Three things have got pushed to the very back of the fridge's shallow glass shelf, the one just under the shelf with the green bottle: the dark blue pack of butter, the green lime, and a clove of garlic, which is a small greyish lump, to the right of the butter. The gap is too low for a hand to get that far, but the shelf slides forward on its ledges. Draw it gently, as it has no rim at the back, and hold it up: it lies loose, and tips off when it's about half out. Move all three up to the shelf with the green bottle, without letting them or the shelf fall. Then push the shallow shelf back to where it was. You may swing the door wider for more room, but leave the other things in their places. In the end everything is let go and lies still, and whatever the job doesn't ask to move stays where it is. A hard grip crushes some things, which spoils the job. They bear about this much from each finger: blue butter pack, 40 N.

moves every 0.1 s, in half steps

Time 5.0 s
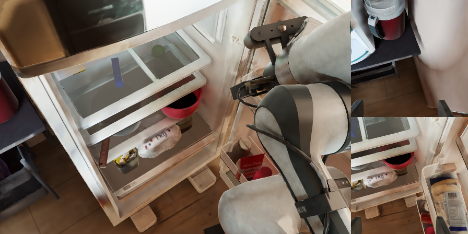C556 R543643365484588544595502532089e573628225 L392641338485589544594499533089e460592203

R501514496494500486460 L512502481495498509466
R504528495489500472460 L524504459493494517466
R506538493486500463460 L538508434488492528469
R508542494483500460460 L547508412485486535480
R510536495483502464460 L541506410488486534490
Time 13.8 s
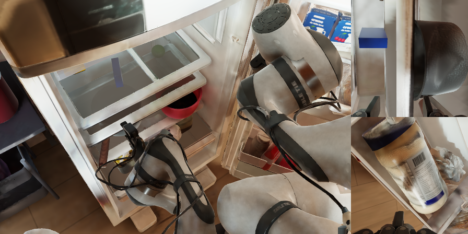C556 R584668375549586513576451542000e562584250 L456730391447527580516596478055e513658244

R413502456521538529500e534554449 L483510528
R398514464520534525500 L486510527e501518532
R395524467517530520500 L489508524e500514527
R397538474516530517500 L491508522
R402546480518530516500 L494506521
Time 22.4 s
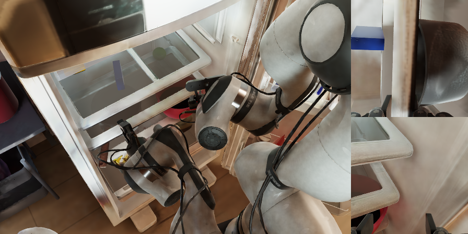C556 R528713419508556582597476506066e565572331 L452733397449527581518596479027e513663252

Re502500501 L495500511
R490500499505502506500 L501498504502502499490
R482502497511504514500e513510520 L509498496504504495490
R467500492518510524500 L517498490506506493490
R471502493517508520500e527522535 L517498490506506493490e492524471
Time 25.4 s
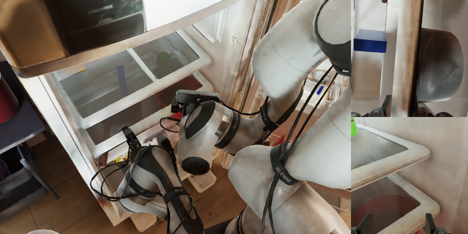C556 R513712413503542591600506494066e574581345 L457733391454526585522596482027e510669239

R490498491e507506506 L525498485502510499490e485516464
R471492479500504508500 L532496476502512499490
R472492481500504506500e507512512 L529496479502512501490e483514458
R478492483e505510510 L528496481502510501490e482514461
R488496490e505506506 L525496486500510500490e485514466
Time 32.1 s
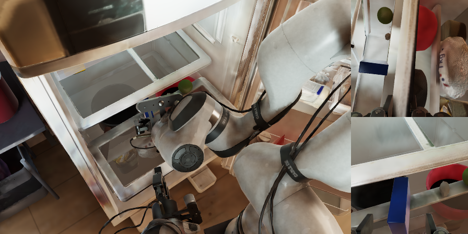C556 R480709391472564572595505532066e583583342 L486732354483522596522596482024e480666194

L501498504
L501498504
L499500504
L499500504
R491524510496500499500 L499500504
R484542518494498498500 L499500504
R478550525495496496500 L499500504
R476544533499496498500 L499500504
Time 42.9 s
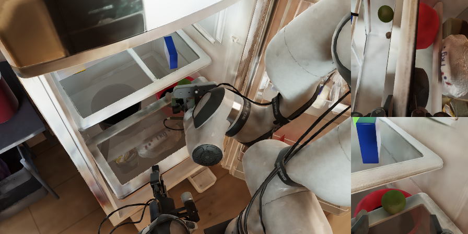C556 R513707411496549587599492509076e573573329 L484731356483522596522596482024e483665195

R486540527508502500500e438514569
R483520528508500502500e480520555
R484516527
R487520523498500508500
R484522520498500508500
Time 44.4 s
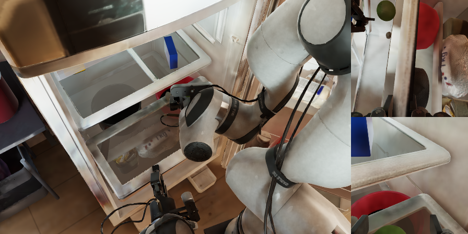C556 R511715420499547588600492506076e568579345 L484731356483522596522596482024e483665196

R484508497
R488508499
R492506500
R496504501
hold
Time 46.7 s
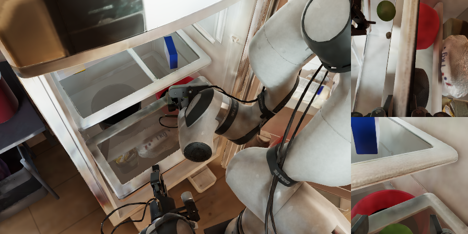C556 R509716420497547588599492508076e570581346 L484731356483522596522596482024e484664196

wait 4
R499514498494502505500
R497526495491504508500
R498536493486504511500
R498536493487504509500
R495538494485502508500
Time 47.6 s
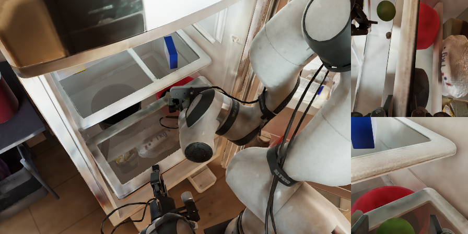C556 R510718418497549587600495507076e571582347 L484731356483522596522596482024e484664196

R494538498486502506500
R491540502486502506500
R492540506486502506500
R490538505486500506500
R488538507486498504500
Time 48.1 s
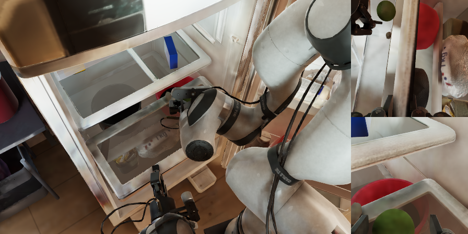C556 R510721418497553585600497505076e573583348 L484731356483522596522596482024e484664196

R486536506487496502500e508520523
R486532506487496500500e505518520
R486526506490494499500
R486522506492494500500
R488520505494496500500
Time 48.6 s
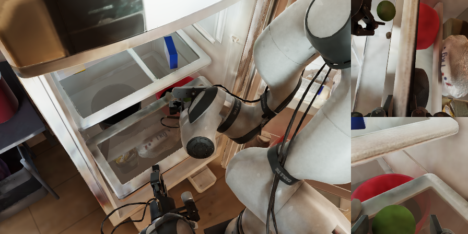C556 R510723418496556583600499505076e573584349 L484731356483522596522596482024e484664196

R488518505494496498500
R488518505494496498500
R488516505496496499500
R490512505
R493510502498498501460
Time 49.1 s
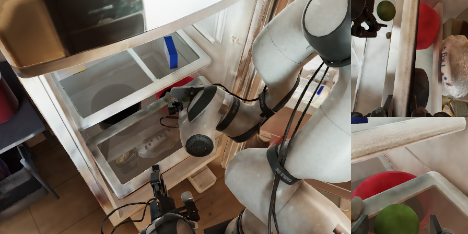C556 R509725418495557582600498507076e573585350 L484731356483522596522596482024e484664196

R496506501498498501460
R500502500500500500460
R502498501500500500464
R504496499502500501473
R504496499500500500481
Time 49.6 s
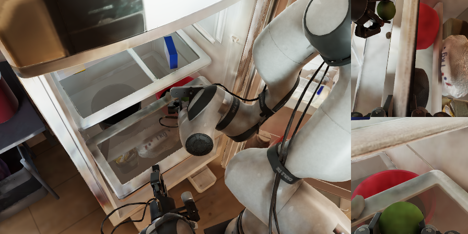C556 R508726419494558581600499508047e574586351 L484731356483522596522596482024e484664196

R504496499500500500481
R504496499500502500481
R504496499
R504496499
R504496499
R502496499
R503498497
R501498496
R499498496
R499498496
R499498496
hold
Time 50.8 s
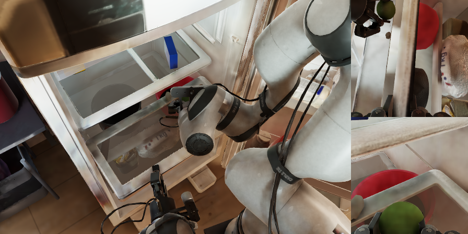C556 R508726418495559581600499507047e574586351 L484731356483522596522596482024e484664196

hold
hold
hold
hold
hold
hold
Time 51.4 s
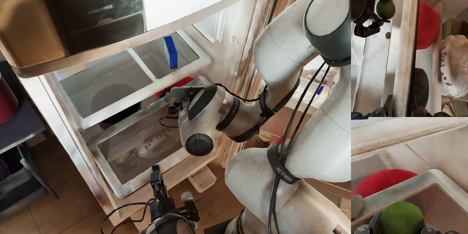C556 R509725418495559581600499507047e574585350 L484731356483522596522596482024e484664196

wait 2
R500490492498498501490
R502482480495496503490
R497466462489488503490
R492454448485480502490
R481444442481472501490
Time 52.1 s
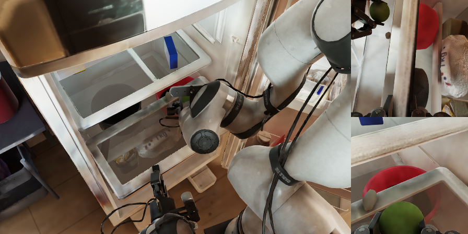C556 R506721412488563576599502514047e574580343 L484731356483522596522596482024e484664196

R471438442482466497490e461430391
R464432452485460496490e477446401
R457428460487456496490
R452416480492452498490
R447398497498450501490
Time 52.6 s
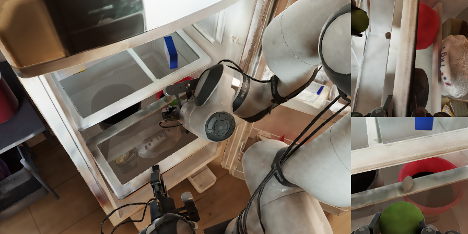C556 R498711400471572563593504537047e570571327 L484731356483522596522596482024e483664196

R436380521506450508490e596524472
R424364538513450514490e612536489
R415372554517456520490
R411384563519464522490
R419404564517472520490
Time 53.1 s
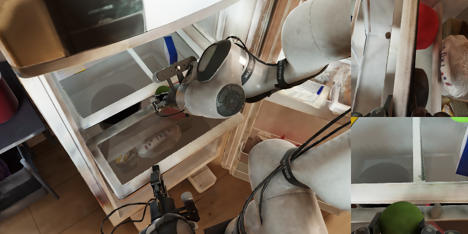C556 R487697401455570556581506558047e579573325 L484731356483522596522596482024e483664196

R418434572518478516490e566560574
R418458582519484512490e554568593
R423472584519490512490
R429488587518498511490
R435498587518502509490
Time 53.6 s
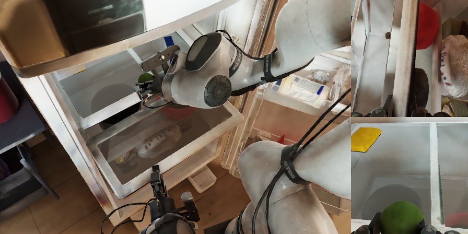C556 R472692410447562558576505565047e583581337 L484731356483522596522596482024e483664196

R449508583517506505490e528576589
R460512574516508503490e528574581
R474514559512508501490
R487514546510508503490
R495512540508508502490
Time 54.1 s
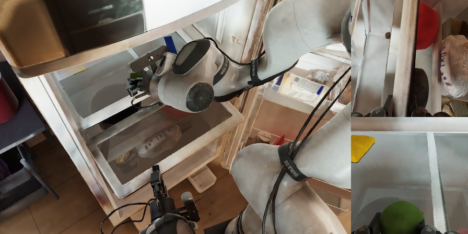C556 R466695417449557564579500562047e584587347 L484731356483522596522596482024e483664196

R498508535506506500490
R500508529506504500490e535548529
R501506525e538548528
R502508521
R501510519
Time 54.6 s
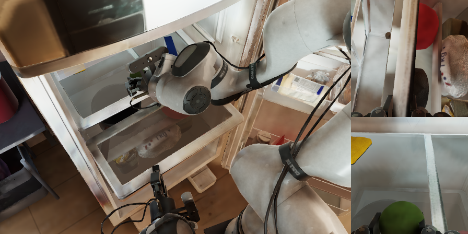C556 R466695418450556566580499561047e585590349 L484731356483522596522596482024e483664196

R503508520502504501526
R504506522502504501526e537548523
R504504522502502501526e537548521
R502504521502502501517
R506498514502506501508
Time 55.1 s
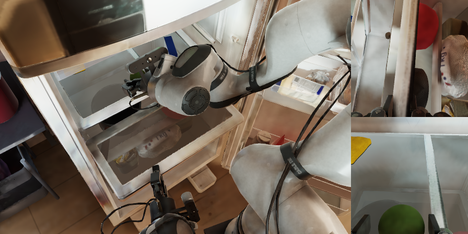C556 R466696419451556567580498560073e588593350 L484731356483522596522596482024e483664196

R509494505504508501500
R511476482506510502500e536514485
R515458463507512504500e537498467
R526452441509516505500
R540456428509518505500
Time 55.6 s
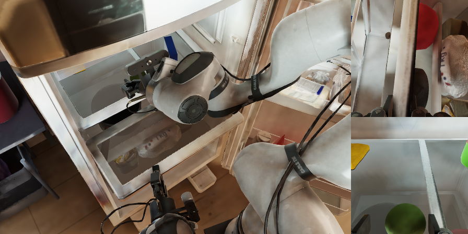C556 R467691414455553572584498555073e593595348 L484731356483522596522596482024e483664196

R546466430507518504500
R555492435504520507484
R563514441504522507484
R561524449502522509487e515486463
R557536461502522509500e499482475
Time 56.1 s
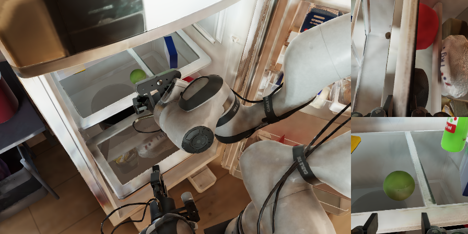C556 R478693402463552577590498544056e599593340 L484731356483522596522596482024e483664196

R554542472504520509500
R551546482504518507500
R550558500503520505500
R547566518501522504500e422462531
R538564528503522505500e407458541
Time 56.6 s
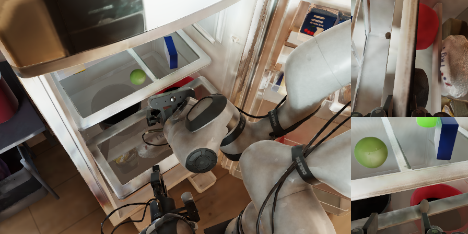C556 R489705398474554580595500531056e597592341 L484731356483522596522596482024e483664196

R524558545505520504500
R514548558508516502500
R506538564507514504500e404474545
R500528563507510504500e415478535
R497516551507506506500
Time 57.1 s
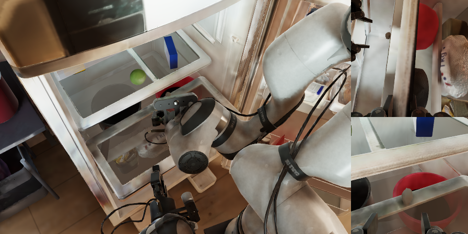C556 R494716404484555582598499520056e585590349 L484731356483522596522596482024e483664196

R495510544507506504500
R495506538507504506500e445480511
R494506536507504506500e445482509
R492504533507502506500
R490502533507502504500
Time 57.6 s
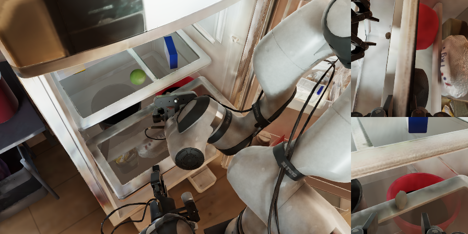C556 R495719409487555583599499517056e580590353 L484731356483522596522596482024e483664196

R491500531507502504500
R492502529505502504500e451482504
R491500524505500506500e452478501
R490496520505500506500
R489492516505498506500
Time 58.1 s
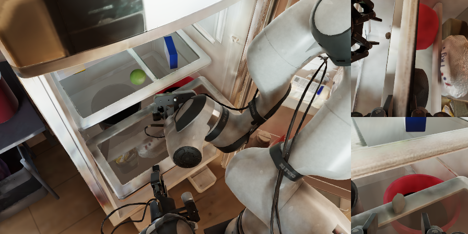C556 R495720412488554583599498515056e576590354 L484731356483522596522596482024e483664196

R490492512503498505500
R491492510
R491494510
R491496508
R492496506
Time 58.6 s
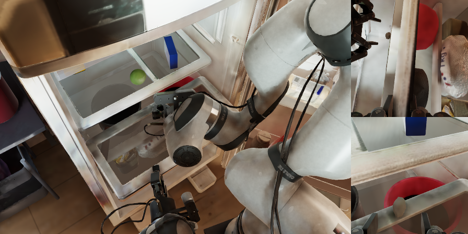C556 R494720413487553584599499515056e574588354 L484731356483522596522596482024e483664196

R495498503
hold
hold
hold
hold
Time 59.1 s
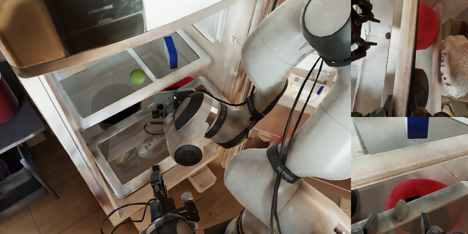C556 R494719413486552584599500516056e572587353 L484731356483522596522596482024e483664196

hold
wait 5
R496516515499502504500
R493526531500504506500
R492532541500504508500
R487532546501506504500e490538543
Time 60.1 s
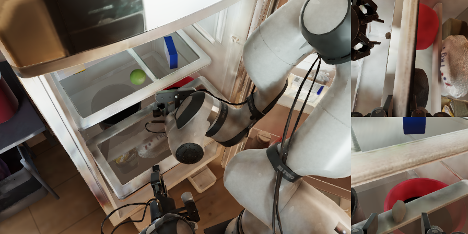C556 R494722416486552584599502516056e573590356 L484731356483522596522596482024e483664196

R486526542502506501500e478532539
R483520537505504497500
R484512533505504497500
R490508528506504495500
R495506524506506495500e471506514
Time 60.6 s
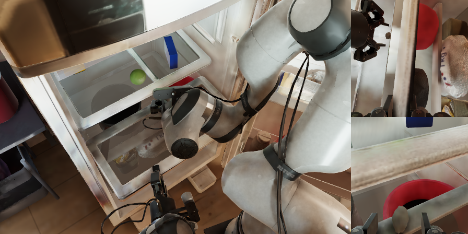C556 R492726421486552584599502515056e570593360 L484731356483522596522596482024e483664196

R498508522506506495500e468506516
R498508522506508495500
R498506520506508495500
R501504517506508495500
R503504511503508497500
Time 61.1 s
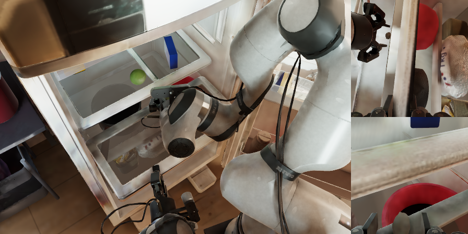C556 R491727425488550586599500514056e567594362 L484731356483522596522596482024e483664196

R505504506503508497500
R505502504503508497500
R505502504501506496500
R505502504501506498500
R503502503
